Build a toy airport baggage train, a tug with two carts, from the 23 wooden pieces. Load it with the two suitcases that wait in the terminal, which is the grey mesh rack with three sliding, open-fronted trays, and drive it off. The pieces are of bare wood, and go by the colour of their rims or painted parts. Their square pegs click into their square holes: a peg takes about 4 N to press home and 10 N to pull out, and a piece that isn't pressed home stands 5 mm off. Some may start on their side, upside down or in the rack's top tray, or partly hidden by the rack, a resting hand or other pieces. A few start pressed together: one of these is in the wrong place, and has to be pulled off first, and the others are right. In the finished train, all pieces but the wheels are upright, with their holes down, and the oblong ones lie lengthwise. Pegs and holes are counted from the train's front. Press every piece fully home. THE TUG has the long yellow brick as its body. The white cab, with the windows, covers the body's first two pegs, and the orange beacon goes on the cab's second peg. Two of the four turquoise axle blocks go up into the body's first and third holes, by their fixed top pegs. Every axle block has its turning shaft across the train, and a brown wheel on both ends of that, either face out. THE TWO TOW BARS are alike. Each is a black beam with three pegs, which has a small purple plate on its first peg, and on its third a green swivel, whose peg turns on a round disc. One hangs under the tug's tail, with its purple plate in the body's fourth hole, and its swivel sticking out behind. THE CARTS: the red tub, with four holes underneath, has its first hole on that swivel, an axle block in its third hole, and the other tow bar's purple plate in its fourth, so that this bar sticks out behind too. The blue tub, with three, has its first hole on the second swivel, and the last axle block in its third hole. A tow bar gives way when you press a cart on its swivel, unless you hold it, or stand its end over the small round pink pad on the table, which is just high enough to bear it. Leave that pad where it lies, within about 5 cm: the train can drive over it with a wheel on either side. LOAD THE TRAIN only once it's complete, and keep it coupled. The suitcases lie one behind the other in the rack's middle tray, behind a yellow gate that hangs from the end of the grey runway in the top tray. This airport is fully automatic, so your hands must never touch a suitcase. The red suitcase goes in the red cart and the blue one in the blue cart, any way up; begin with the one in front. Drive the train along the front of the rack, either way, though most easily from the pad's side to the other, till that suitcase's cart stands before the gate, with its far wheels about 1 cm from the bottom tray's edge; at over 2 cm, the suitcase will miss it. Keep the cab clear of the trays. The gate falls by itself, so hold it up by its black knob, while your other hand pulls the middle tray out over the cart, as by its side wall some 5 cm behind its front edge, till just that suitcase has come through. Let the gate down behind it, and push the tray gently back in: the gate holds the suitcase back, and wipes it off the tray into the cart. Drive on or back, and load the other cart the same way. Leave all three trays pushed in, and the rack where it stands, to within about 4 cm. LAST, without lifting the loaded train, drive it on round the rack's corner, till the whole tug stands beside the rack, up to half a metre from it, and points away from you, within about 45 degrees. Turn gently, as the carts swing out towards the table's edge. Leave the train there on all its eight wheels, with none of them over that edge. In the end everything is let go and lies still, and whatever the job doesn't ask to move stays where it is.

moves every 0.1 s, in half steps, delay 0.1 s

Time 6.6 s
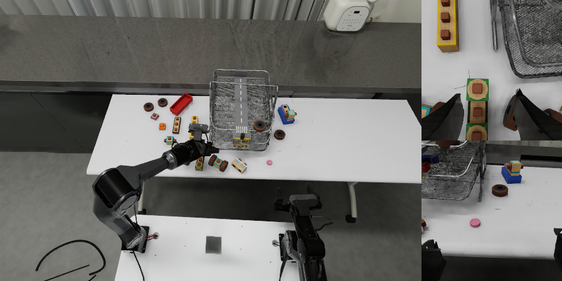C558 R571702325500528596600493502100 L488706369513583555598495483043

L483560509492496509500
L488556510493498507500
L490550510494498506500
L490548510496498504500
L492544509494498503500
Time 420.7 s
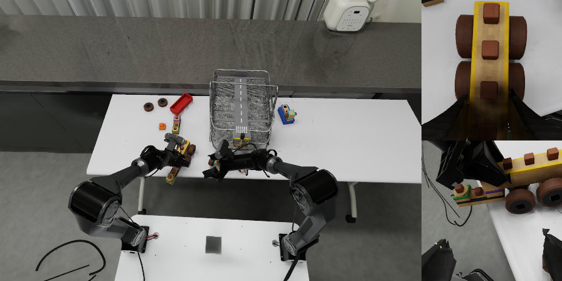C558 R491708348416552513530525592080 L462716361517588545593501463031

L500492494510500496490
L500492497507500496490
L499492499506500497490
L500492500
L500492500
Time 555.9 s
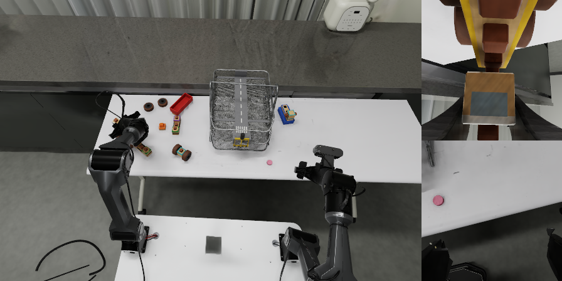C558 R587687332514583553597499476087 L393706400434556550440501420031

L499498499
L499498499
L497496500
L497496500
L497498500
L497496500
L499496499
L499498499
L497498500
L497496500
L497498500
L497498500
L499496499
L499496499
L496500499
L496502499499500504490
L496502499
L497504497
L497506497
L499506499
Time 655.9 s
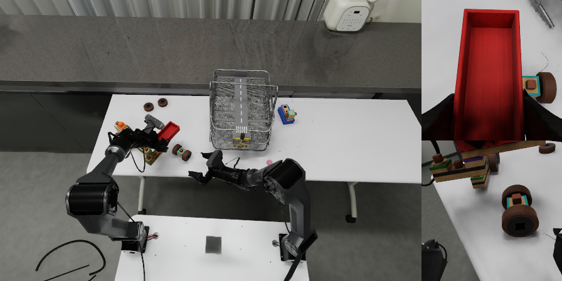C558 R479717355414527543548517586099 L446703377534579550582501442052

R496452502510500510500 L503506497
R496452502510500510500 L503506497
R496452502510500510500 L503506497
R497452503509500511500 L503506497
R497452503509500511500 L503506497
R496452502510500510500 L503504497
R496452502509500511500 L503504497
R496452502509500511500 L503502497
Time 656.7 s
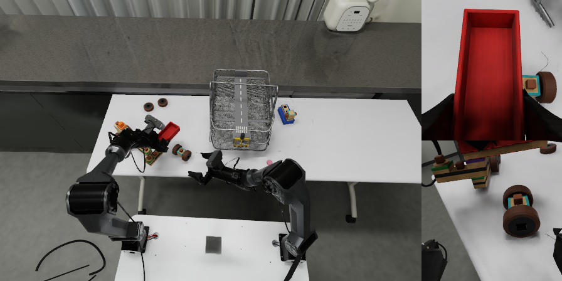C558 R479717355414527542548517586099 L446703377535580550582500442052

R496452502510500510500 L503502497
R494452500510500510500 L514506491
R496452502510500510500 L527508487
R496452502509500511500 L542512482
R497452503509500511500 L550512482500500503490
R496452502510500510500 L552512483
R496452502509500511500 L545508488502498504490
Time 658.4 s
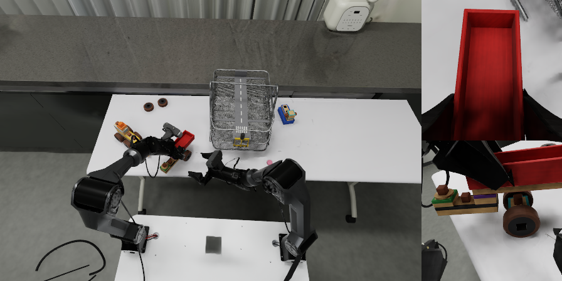C558 R479717355414527542548517586099 L462712371534583545582498442052

R496452502510500510500 L502506510
R496452502509500511500 L502500507504500504490
R496452502509500511500 L500498506504500504490
R496452502510500510500 L500496506506500503490
R496452502510500510500 L497496506506502503490
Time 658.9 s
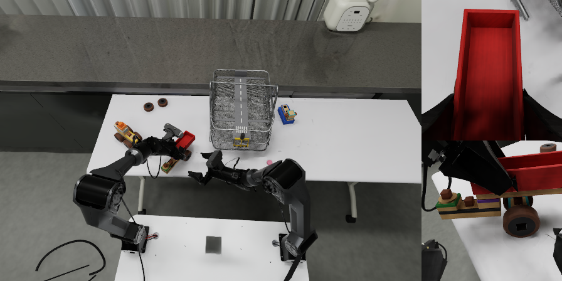C558 R479717355414527542548517586099 L462713372534583545582497443052

R497452503509500511500 L497496506507502504490
R497452503509500511500 L497496506504502504490
R496452502509500511500 L497496506504500504490
R496452502509500511500 L497496506506500503490
R496452502509500511500 L499494507506502503490
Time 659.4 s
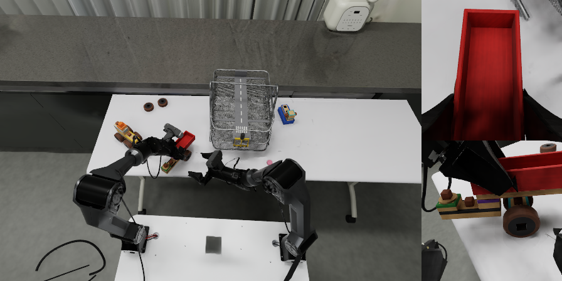C558 R479717355414527542548517586099 L462713372534583545582498443052

R494452500510500510500 L499494507504502504490
R494452500510500510500 L497496506504502504490
R496452502510500510500 L499494507506502503490
R497452503509500511500 L499494507506502503490
R497452503509500511500 L499494507504502504490
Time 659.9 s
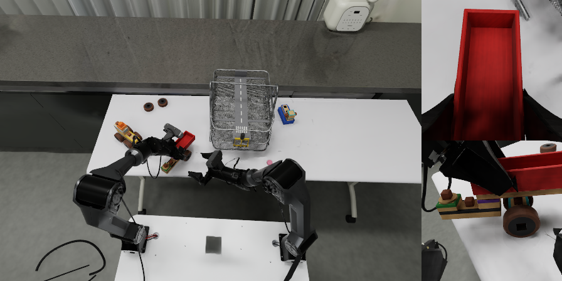C558 R479717355414527542548517586099 L462713372534583545582498442052

R496452502510500510500 L497496506504500504490
R496452502510500510500 L497494506506502503490
R494452500510500510500 L499494507506502503490
R496452502509500511500 L499494507506502503490
R496452502509500511500 L497496506
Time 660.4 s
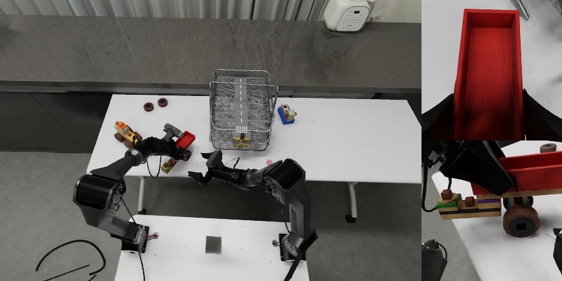C558 R479717355414527542548517586099 L462713372534582545582498442052

R497452503510500510500 L497496506
R496452502510500510500 L497496506
R496452502509500511500 L497496506
R496452502509500511500 L497496506
R496452502510500510500 L497496506
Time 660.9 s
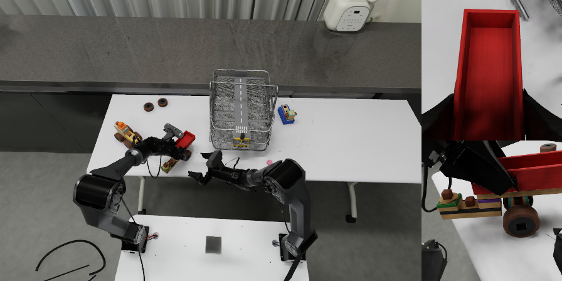C558 R479717355414527542548517586099 L462713372534582545582498442052

R496452502510500510500 L499496504
R496452502509500511500 L499496504
R496452502509500511500 L497498506
R496452502510500510500 L496500507
R496452502510500510500 L497502509
R496452502509500511500 L499504510
R496452502509500511500 L499504510
R496452502510500510500 L499504510
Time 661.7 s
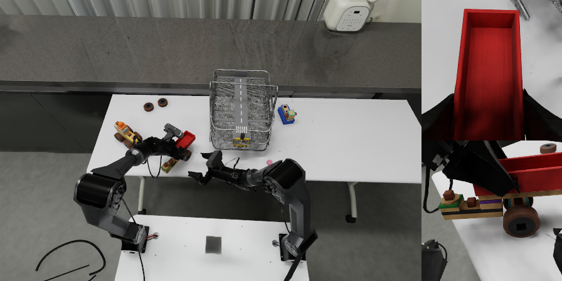C558 R479717355414527542548517586099 L463714372534582545581498442052

R496452502510500510500 L500500508
R496452502509500511500 L499498507
R496452502509500511500 L499496507
R496452502510500510500 L500496506
R496452502510500510500 L499496504
R496452502509500511500 L500496506
R497452503509500511500 L500496506
R497452503510500510500 L499496504
R496452502510500510500 L499496504
R494452500509500511500 L499496504
R496452502509500511500 L499496504
R496452502510500510500 L499496504
R496452502510500510500 L499496504
R496452502509500511500 L499496504
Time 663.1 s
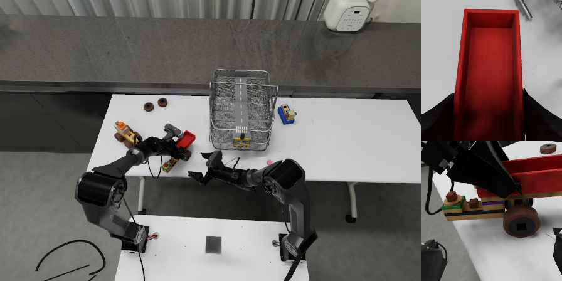C558 R479717355414527542548517586099 L462715373534582546582499442052

R497452503509500511500 L500498503
R496452502510500510500
R496452502510500510500
R496452502509500511500
R496452502509500511500
R496452502510500510500
R496452502510500510500
R496452502509500511500
R496452502509500511500
R496452502510500510500
R496452502510500510500
R496452502509500511500 L500500503
R496452502509500511500
R496452502510500510500 L502502504
R496452502510500510500 L503502506
R496452502509500511500 L503502506
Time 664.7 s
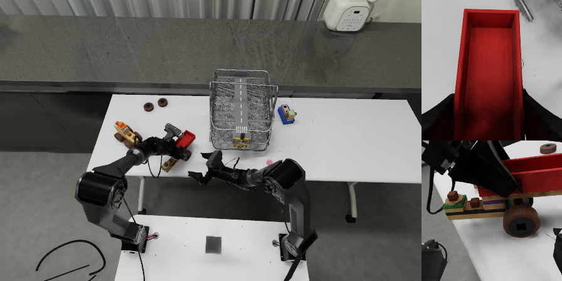C558 R479717355414527542548517586099 L462715374533582547581500442052

R496452502509500511500 L503502506
R496452502510500510500 L502500504
R496452502510500510500 L503500503
R496452502509500511500 L503498503
R497452503509500511500 L503498503
R497452503510500510500
R496452502510500510500
R494452500509500511500
R496452502509500511500
R496452502510500510500
R496452502510500510500
R496452502509500511500
R496452502509500511500
R496452502510500510500
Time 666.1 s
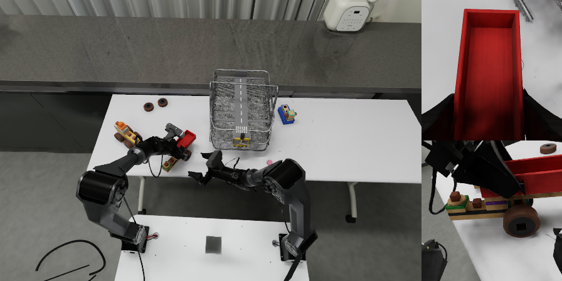C558 R479717355414527542548517586099 L463715374533582547581500442052

R496452502510500510500
R496452502509500511500
R497452503509500511500
R496452502510500510500
R496452502509500511500
R496452502509500511500
R496452502510500510500
R496452502510500510500
R496452502509500511500
R496452502509500511500
R496452502510500510500
R496452502510500510500
R496452502509500511500 L500502500
R496452502509500511500 L500504500
R496452502510500510500 L500504500
R496452502510500510500 L500506500
R496452502509500511500 L500506500
R497452503509500511500 L499506499
R496452502510500510500 L499508499
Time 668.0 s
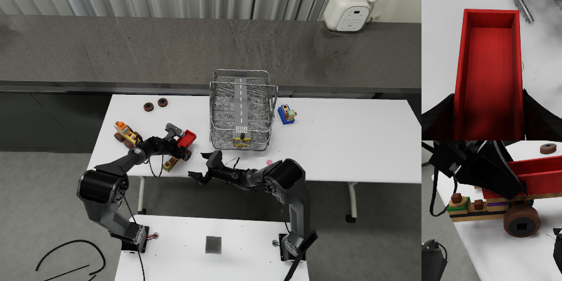C558 R479717355414527542548517586099 L463716375534582547582499443052

R496452502510500510500 L497508497
R496452502509500511500 L498508496
R496452502509500511500 L498506496
R496452502510500510500 L497506494
R496452502510500510500 L497506494
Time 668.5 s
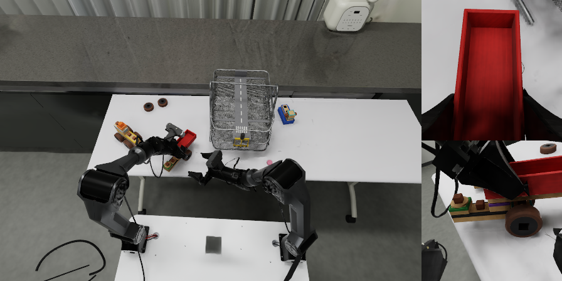C558 R479717355414527542548517586099 L464716375534581547582499443052

R496452502510500510500 L497506494
R496452502509500511500 L497506494
R496452502509500511500 L497506494
R497460503507500510500 L497506494
R499468501507500507500 L497506494
R497468500507500507500 L498504496
R497468500506500508500 L497504497
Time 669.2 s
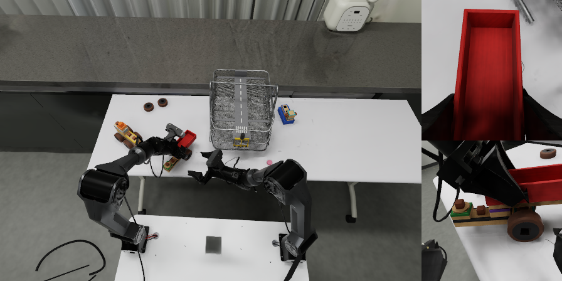C558 R479715355413525543547517587099 L464716375534581547582500442052

R497468500506500508500 L497504497
R499468501506500508500 L498504496
R499470501506500508500 L497504497
R497470500506500508500 L497504497
R497470500506500506500 L497504497
R497470500506500506500 L498504496
R499472501506500506500 L498504496
R499472501506500506500 L497504497
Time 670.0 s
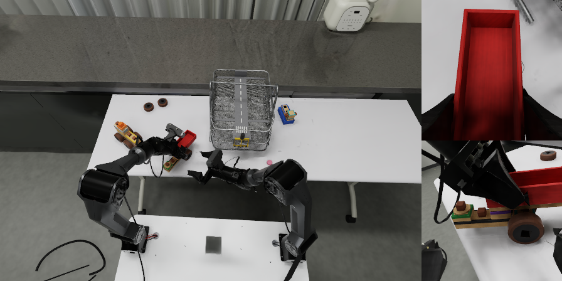C558 R479715355413525543547516587099 L464716375534581547582500442052

R499474501506500506500 L497504497
R497474500506500506500 L498504496
R497472500506500506500 L498504496
R497474500506500506500 L497504497
R499474501506500506500 L497504497
R499472501506500506500 L498504496
R499474501506500506500 L494504494499498501490
R499474501506500506500 L491504492
R499474501506500506500 L488504489
R497474500506500506500 L487504488
R497472500506500506500 L488504486
R497476500503500506500 L490504485
